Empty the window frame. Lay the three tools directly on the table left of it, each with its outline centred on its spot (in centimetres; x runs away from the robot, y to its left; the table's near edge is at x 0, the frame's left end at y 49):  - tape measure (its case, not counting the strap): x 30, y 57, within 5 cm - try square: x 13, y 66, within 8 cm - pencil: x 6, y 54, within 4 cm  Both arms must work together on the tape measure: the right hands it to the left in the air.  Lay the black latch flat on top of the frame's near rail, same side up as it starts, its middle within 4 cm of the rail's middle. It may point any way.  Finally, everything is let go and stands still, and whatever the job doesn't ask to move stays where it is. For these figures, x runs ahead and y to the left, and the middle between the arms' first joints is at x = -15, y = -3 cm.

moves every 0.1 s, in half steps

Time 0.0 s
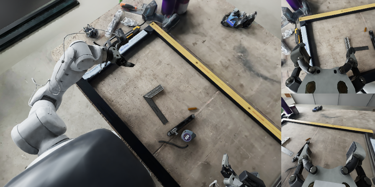C572 R605684236550524583585502448121e512712159 L486686360572559537547499412120e387690299

R490510507496496499468 L510510493499500501460
R478520515493492499468 L518520484499500504460
R468528522482484499478 L531532469493500510460e495476528
R464530524474476498495 L540538463489498517477e500462547
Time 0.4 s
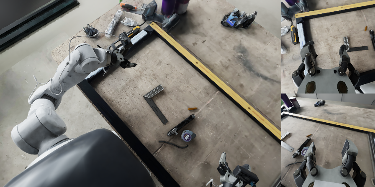C572 R600689239543532584589497455089e514712157 L490690356568564536549498413073e387688302

R466526525472474495500 L542542460490498523489
R467530524470474497500 L544542461490498523500
R466528525472472498500 L544540461489500520500e535468551
R468528525472474498500 L544540461488500519500e536464552
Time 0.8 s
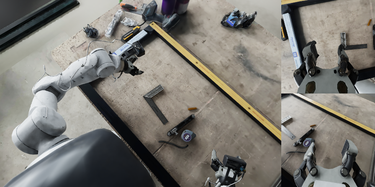C572 R593695244528549583596488474089e524708152 L498699348557576531551498414067e394683311

R468528525472474495500e568460459 L541542464489498520500
R466528525472472495500e576448453 L542542463488498522500
R467534521469472496500 L544542461488498522500e565482533
R468532522470474497500 L544542464489498520500e562474533
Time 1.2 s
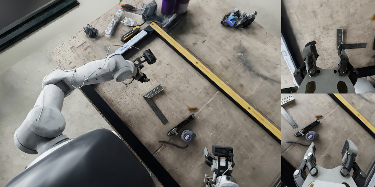C572 R586701249514565575598483496089e537699147 L506708341544586525553498415067e406680318

R467528524472474498500e575444493 L540544466489498520500
R467528524470474497500e578436495 L540544466489498520500
R471530520469474496500 L538544465488498522500e565454533
R468528522470472497500 L537546469490498523500e568456527
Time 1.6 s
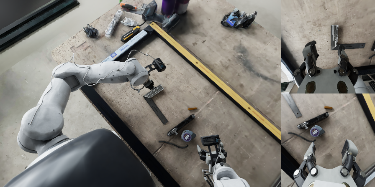C572 R579708253502579561597483518089e550690149 L514718333530594518555498417067e418674323

R468526525473472497500e554462539 L534548475491498522500
R469526528473474497500e551460542 L533550473489498520500
R473530521472474495500 L525544479492498514500
R470528524472472495500 L517536488498498509500
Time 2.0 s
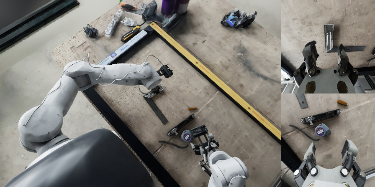C572 R572714258493590543591488539089e560683158 L519727328519598512556500417067e430671324

R470528524470474497500e556430549 L508522494e512480508
R477528519472474495500 L501508499e502468515
R491514510483486495500 L498498509
R489514512486488498500e521462533 L499500504
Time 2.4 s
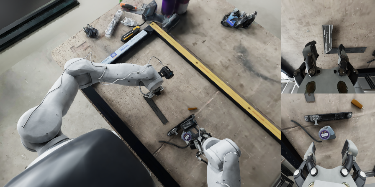C572 R567719261490596527584494554089e567673167 L520729327518598512557500418067e431667326

R486518512484486499500e520460537
R486518512484484496500 Le499472513
R490512507489488498500 Le498466514
R490512507493494499500 L496498510
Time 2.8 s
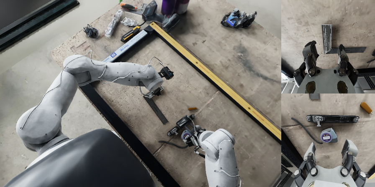C572 R565723263489598517579498561089e570668173 L520729327518598512557500417067e431664327

R495510506e510474512 L499498504
R493510505497498500500e510470509
R499508501496496499500 Le499480507
R497510503 Le500476508
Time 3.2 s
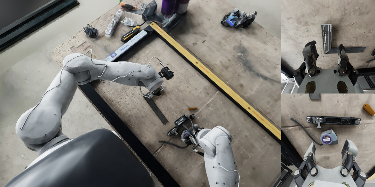C572 R564724263489598515578499563089e571664176 L520729327518598512557500418067e432662328

R493512505496496499500 L499498507
R496508502e506478508 L499500504
R497504500e506476503
R504498498
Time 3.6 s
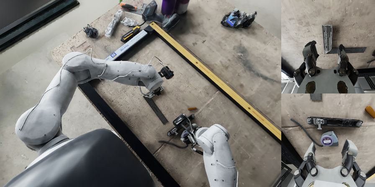C572 R563726264489598513577500564089e572662177 L520729327518598512556500417067e432660328

hold
hold
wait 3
R511506494 L500512500
R519512488 L501522501500498500500
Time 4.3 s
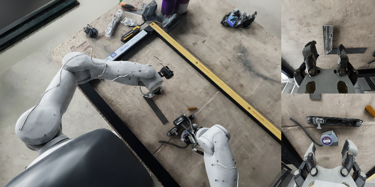C572 R564726263489598514577500564089e572662177 L520730328518598513557500418067e432661328

R519534485500502500500 L500538500500496500500
R511554491e501494493 L501544499500494500500
R502554491e503492500 L499542499
R507542493 L499534499
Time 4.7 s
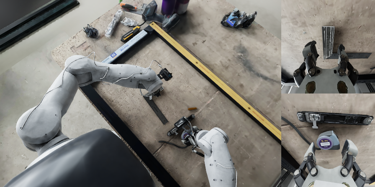C572 R566735262489598514577500563089e572661175 L520737328517598513559500420067e432664327

R504530498 L500526500e504502498
R499526499 L501522499e504498498
R496514499500500500460 L500510500500500500460
R497506500500500500460 L501504499500500500460
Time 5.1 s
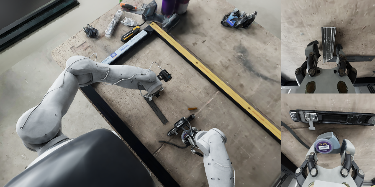C572 R566738262489598514578500563073e571663176 L520741328517598513560500420046e433665326

R499502499500500500460e503492503 L500500497500500500460
R499502499500500500460e503492503 L499500499500500500463
R499502499499500501460 L500500500500500500463
R499502499499500501460 L501500499500502500463
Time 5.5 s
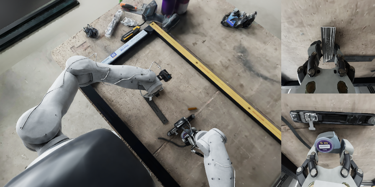C572 R566738262489598514578500563070e572661176 L520741328517598513559500420038e433664327

R499490499 L501486499
R499478499 L500470500
R501454501 L500442500
R503436503 L499426501500498500490
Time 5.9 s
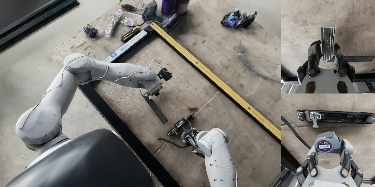C572 R566733261488598513578501563069e572659175 L519734328516598513559501420038e432661328

R505428507 L490420507500496497490
R502430507e508452500 L483422512
R503444506e507450501 L479442514501496499490
R506456503 L482460511e481462512
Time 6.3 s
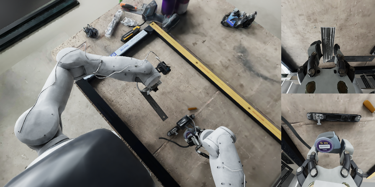C572 R566721262488598514578501563069e574652175 L515722330516598513562500421038e428655330

R504478501 L490480505e488472508
R501492501 L497490506
hold
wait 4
L485498508
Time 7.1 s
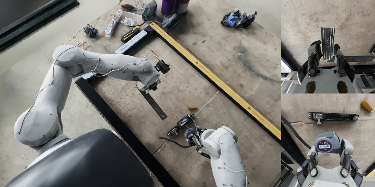C572 R566720262488598514578500563069e574650175 L515720331517598513562500421038e427652331

L469498515
L450498525500496500490
Re502474504 L442498528499494499490
Re502468504 L436498531499492499490
